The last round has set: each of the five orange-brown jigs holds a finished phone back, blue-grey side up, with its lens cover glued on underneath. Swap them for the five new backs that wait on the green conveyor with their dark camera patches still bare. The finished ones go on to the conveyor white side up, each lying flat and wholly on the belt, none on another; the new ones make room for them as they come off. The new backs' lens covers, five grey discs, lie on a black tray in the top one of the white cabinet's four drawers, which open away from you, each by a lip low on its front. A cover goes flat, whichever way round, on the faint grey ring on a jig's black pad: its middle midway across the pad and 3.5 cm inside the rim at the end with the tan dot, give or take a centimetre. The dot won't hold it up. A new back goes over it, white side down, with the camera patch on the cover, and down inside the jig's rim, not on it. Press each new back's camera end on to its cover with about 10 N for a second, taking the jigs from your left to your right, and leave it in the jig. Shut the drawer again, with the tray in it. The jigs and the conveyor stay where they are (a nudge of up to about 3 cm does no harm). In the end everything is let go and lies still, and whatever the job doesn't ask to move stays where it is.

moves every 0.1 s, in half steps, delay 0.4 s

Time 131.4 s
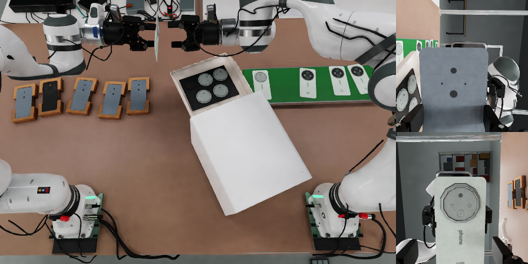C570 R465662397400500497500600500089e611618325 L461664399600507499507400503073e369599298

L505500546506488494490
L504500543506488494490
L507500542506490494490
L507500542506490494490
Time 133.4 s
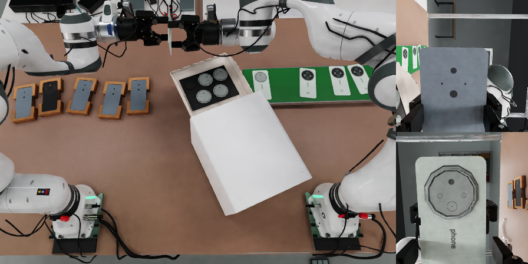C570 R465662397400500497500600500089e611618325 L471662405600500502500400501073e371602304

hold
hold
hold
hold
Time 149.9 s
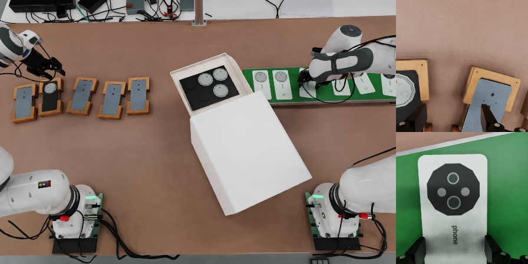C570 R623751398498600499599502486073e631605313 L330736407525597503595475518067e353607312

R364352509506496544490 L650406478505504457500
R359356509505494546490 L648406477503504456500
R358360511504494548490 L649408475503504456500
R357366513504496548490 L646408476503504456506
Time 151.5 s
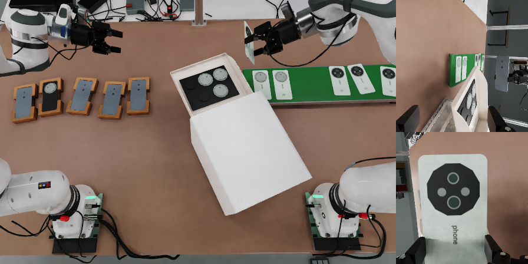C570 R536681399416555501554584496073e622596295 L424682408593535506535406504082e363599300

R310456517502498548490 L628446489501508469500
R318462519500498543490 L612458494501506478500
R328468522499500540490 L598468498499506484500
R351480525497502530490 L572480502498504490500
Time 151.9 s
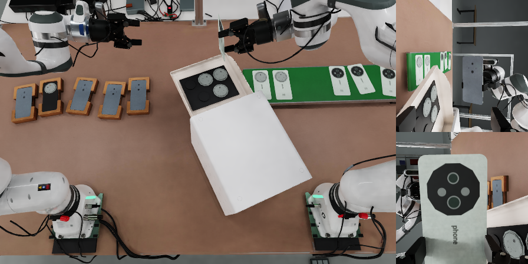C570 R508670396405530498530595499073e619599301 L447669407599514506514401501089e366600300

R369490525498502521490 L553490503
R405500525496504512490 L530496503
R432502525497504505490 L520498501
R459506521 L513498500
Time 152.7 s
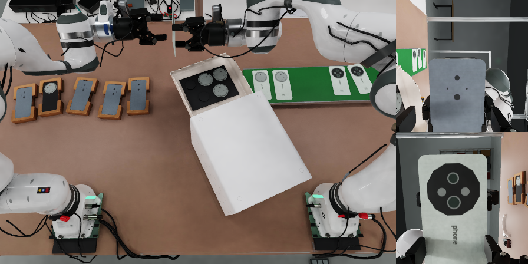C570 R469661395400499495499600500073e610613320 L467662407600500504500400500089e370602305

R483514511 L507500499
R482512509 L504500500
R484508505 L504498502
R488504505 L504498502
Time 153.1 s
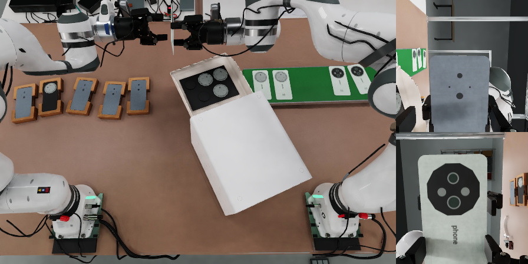C570 R469660396400499496499600500073e609614320 L468662406600500503500400500089e370602305

R491502504 L504498500
R494500503 L504500500
R495500502
R496500500
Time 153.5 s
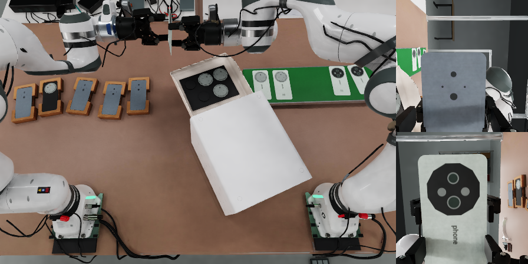C570 R466662397400500497500600500073e608615321 L469662406600500503500400500089e370602305

hold
hold
hold
hold
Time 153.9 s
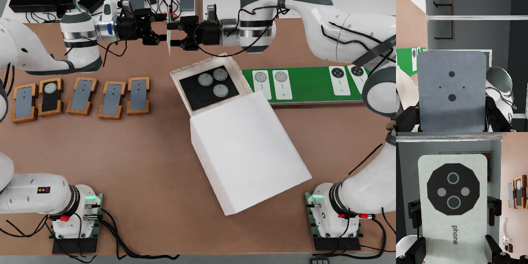C570 R465662397400499497499600500073e607616322 L470662406600500503500400500089e371602305

L500498500500500500477
L500498500500500500477
L500498500500500500479
L501498498500502500492
L501498498500502500492
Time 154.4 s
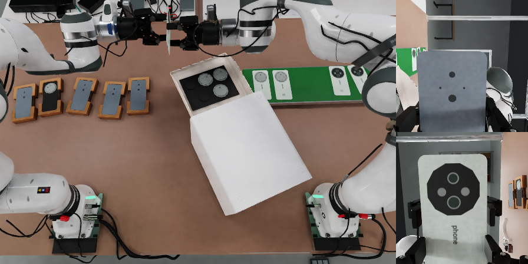C570 R465662397400500497500600500073e607616322 L470662406600500503500400500088e371602305

L502498496500502500492
R501500498498500499516 L501498498
R501500498498500499516
R501500498500500500516 L492500498
R503502499500500500506 L481504497501500503490
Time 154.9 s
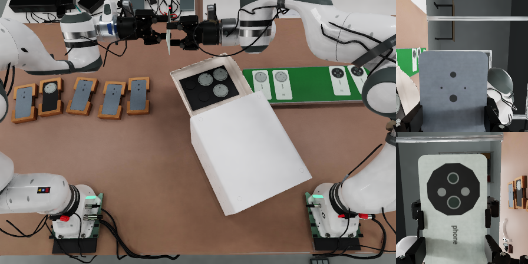C570 R465662397400500497500600500073e607616322 L470662407600500503500400500074e371602305

L445518493500500509490
L413532490499500515490
L369554483497500528490
L340568474496498537490
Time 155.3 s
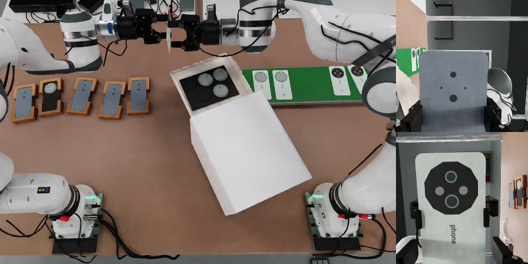C570 R465662397400500497500600499089e607616322 L470661407600500503500400501074e370602305

L322580464495498543490
L319584456495496547490
L321588453493496551490
L324590452493496551490
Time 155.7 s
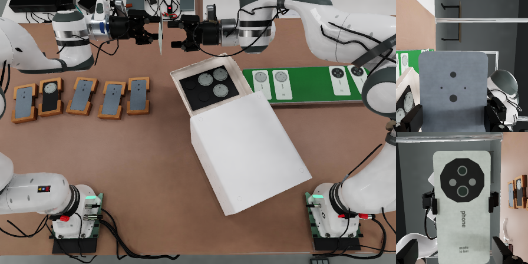C570 R465662397400500497500600499089e607616322 L460667409600507504507400501074e368602305

L324592456494496554490
L325592459494496554490
L324592461494496554490
L324592461495494552490
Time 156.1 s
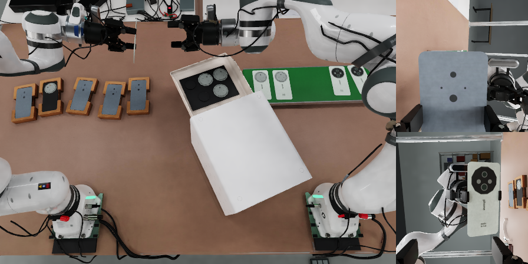C570 R465662397400500497500600499089e607616322 L433680407595530504530405504074e364600300

L324592461495494552490
L325592459495496552490
L326590457495496552490
L326590460493496551490
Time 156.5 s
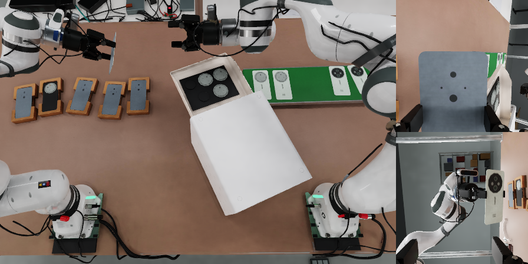C570 R465662397400500498500600499089e607616322 L407694405584554505554416508074e361598297

L326592460493496551490
L327594463493496551490
L326598465493498551490
L325600466492498550490
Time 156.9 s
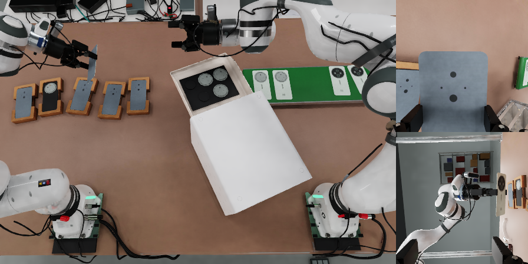C570 R465662397400500498500600499089e607616322 L380708402567574505573433511074e359598297

L325602466492498550490
L325600468492498550490
L329600468493498548490
L333598468491498547490
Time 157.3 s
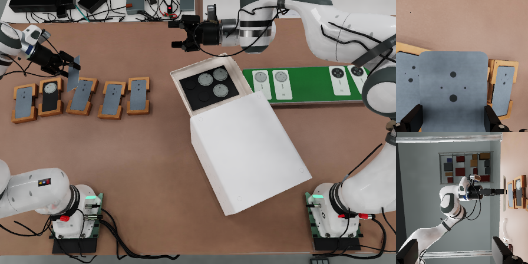C570 R465662397400500498500600499089e607616322 L354721399545589505588455515073e357599299

L358594470492498541490
L378590474493500535490
L415582480494500524490
L440574484495502518490
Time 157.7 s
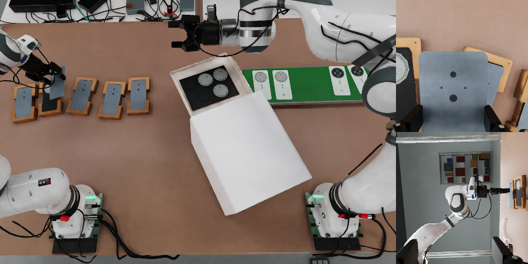C570 R465662397400500498500600499089e607616322 L328736397521598503596479519073e353603305

L465554488496502512490
L478536491495504509490
L485518490496504507490
L488506489497504505490
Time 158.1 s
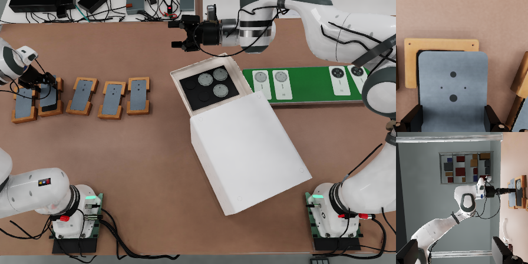C570 R465662397400500497500600499089e607616322 L311749395505600501598495521073e350608312

L486500488497504505490
L487500486497502505490
L488502484497502505490
L488502484497502505490
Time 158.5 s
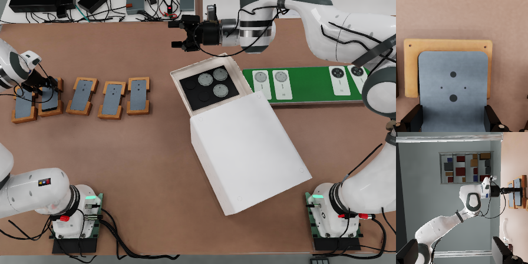C570 R465662397400499497499600499089e607616322 L309755395503600501598497521073e349611316

L490504485497502505490
L496506486
L501510489
L504510493
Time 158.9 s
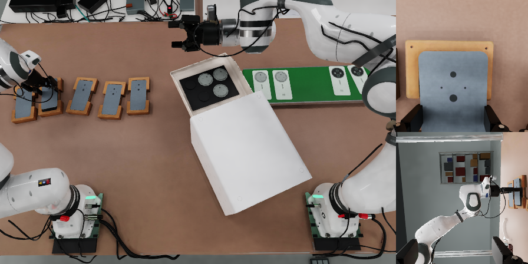C570 R465662397400500497500600500089e607616322 L309755395502600501598498521073e349611316

L503510495
L500508496
L500504496
L500502496
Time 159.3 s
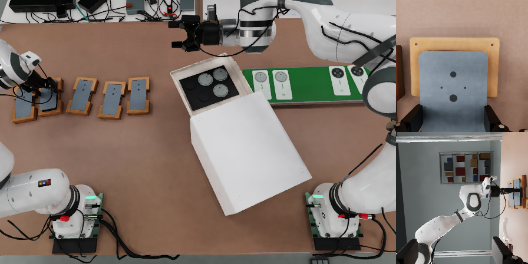C570 R465662397400500497500600500089e607615322 L308756394500600500598500520073e349611316

hold
hold
hold
hold
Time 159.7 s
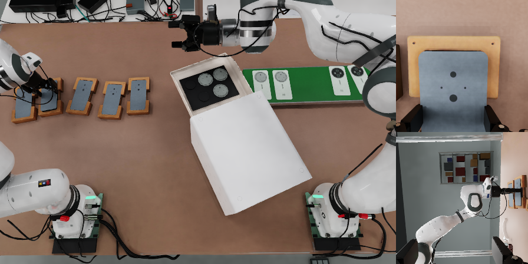C570 R465662397400500497500600499089e607615322 L308757394500600500598500520073e349612317

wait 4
L500498500501500498514
L500498500501500498512
L500496500501500498512
hold
L500488500
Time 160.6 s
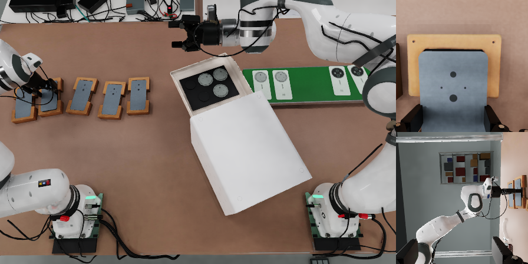C570 R465662397400500497500600499089e607615322 L308757393500600499598500520073e349612317

L502480501
L502470510500502500489
L501464514500502500489
L498472529498502499470
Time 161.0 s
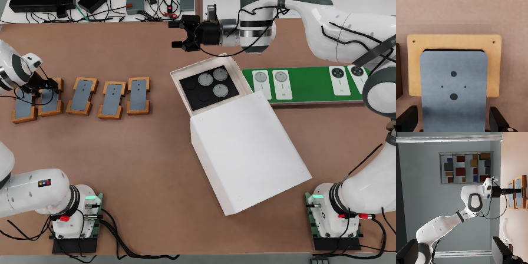C570 R465662397400500497500600499089e607615322 L307757393500600500598500520085e349612317

L496484541496502498479
L494494549496500500463
L492506553496500500480
L494514545496500500474
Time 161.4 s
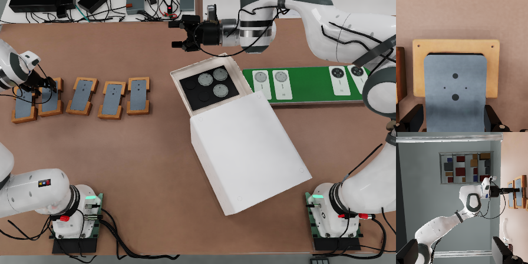C570 R465662397400500497500600499089e607615322 L307754395500600501598500520074e350611316

L497520535496500500490
L501520523496500500484
L504516518496500500493
L504512514496500500486
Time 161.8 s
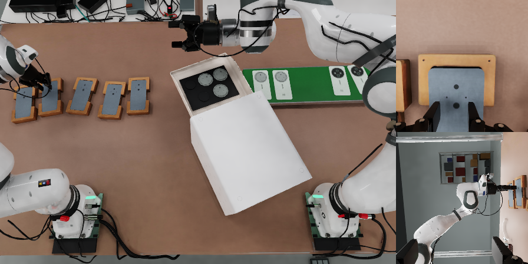C570 R465662397400500497500600499089e607615322 L306751400500600501598500520036e349611316

L504510514496502498492
L505510512496502498485
L503510511497502501492
L502512508497500501489
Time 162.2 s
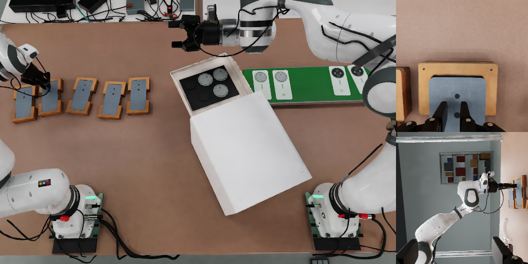C570 R465662397400500497500600499089e607615322 L305752402500600501598500520019e349613318

L500510504
L499508502
L498504499
L499504497
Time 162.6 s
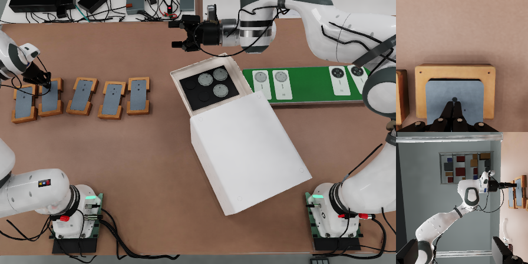C570 R465662397400500497500600499089e607615322 L306753403500600500598500520004e349614319

L499504497
L499504497
L499506497
L499510497
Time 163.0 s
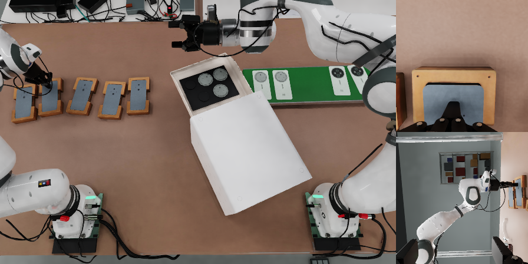C570 R465662397400500497500600499089e607615322 L306755404500600499598500520001e349615321

L499514497
L498518499
L498520499
L498520499
L498520499
L498520499
L498520499
L498520499
L498520499
L498520499
L498520499
L498522499
L499524497
L498526499
L498528499
L498526499
L498526499
L498526499
L498526499
L498526499
L498526499
L498526499
L498526499
L498526499
L498526499
L499526497
L498526499
L498526499
L498526499
L498526499
L498526499
L499518497
L498508499
L506484497503502499514
L512462495
L540454489503508499517
L566448478500514500500
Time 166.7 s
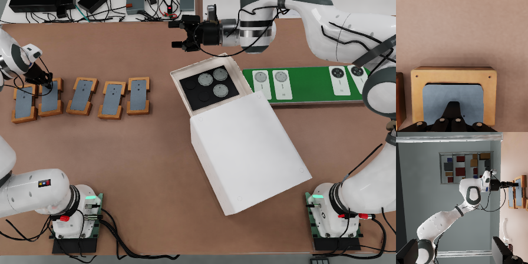C570 R465662397400500497500600499089e607615322 L306755403500600499598500520001e349616321

L604458467500520500526
L631470454500524500522
L645480444501528498540
L646486442503528499529
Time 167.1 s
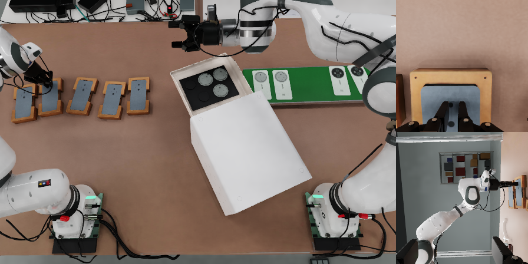C570 R465662397400500497500600499089e607615322 L307754404500600499598500519015e349615321

L635490442504528500540
L622494445504526500530
L593506452504520500525
L569518460504514500512
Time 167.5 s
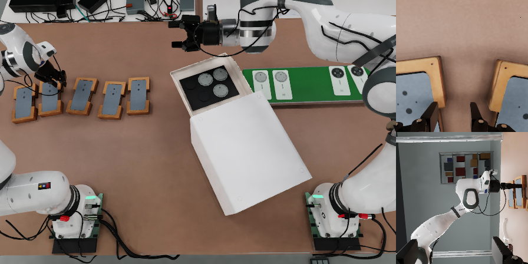C570 R465662397400500497500600499089e607615322 L326751402500600498600500505047e355610316

L537524470504508500507
L515524476504504500500
L502516483
L498510487
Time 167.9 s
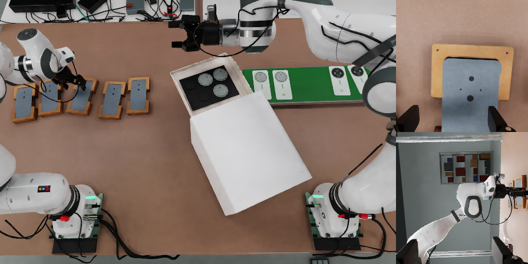C570 R465662397400500497500600499089e607615322 L344752397500600498600500492086e360607313

L498504490
L498502492
L498500490
L498500492
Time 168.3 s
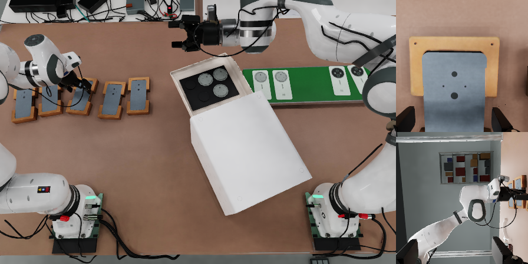C570 R465662397400500497500600499089e607615322 L348756395500600498600500490090e361607313

L498498495
L497498496
L499498497
L498502499
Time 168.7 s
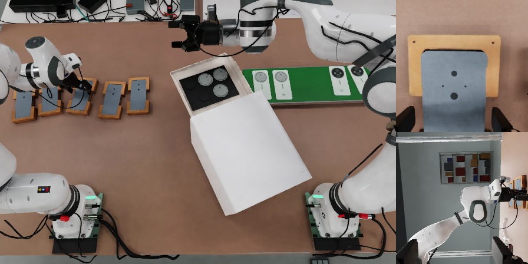C570 R465662397400500497500600499089e607615322 L348757394500600499600500490090e361607314

hold
L498504499
hold
hold
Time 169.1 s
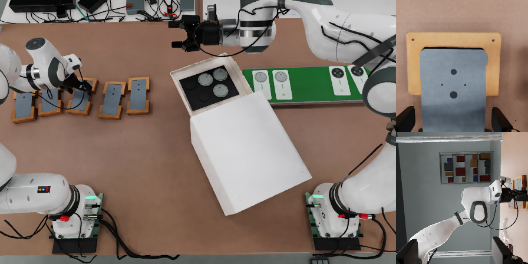C570 R465662397400500497500600499089e607615322 L348757394500600500600500490090e361607314

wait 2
L499502502500502500491
L499502502500502500491
L499502502500502500487
L499502502500502500494
L501504503500500500494
L501508503
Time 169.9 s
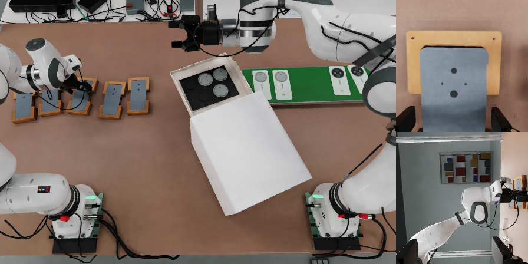C570 R465662397400500497500600500089e607615322 L348758394500600500600500490085e361607314

L501510503
L500512504
L500508504500500500491
L500508504500500500491
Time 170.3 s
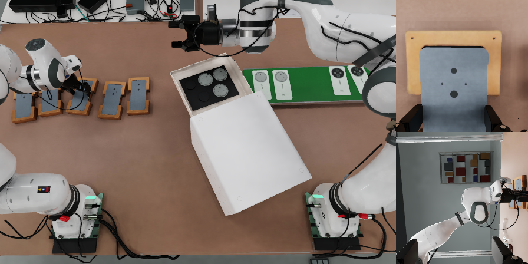C570 R465662397400500497500600500089e607615322 L348758394500600500599500489075e361608314

L500502504500500500491
L498496504
L498478504
L498462504
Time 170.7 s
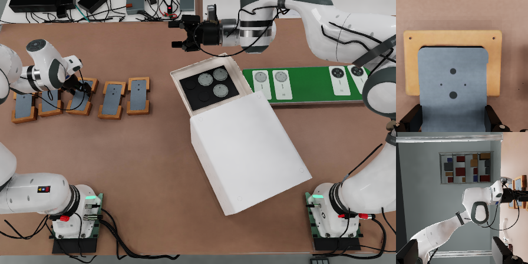C570 R465662397400500497500600500089e607615322 L348759394500600500599500489074e361608314

L498438504
L500416500
L505400498496498498490
L510392494497498496490
L532388495498498487490
L556388496498496478490
